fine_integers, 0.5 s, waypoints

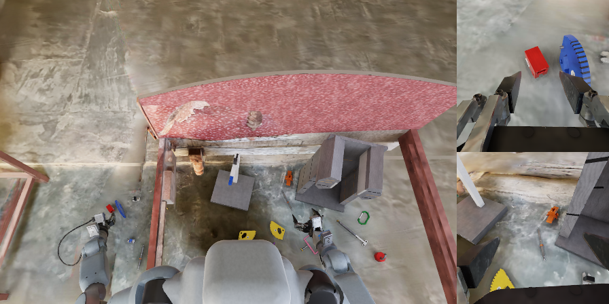R 312 -338 229, 80 22 -56, 27 -96 1, 101. L 346 681 62, 68 18 -71, 27 -96 1, 49. Camera 53 30 1549, 40 -1 -91, -1 -100 0
31214,-33757,22867,-26462,-3667,-14120,10140,34581,68128,6230,-27927,-3883,-11511,4904

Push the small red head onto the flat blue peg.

31214,-33757,22867,-26462,-3667,-14120,10140,35265,67799,8198,-27936,-7838,-7480,4748
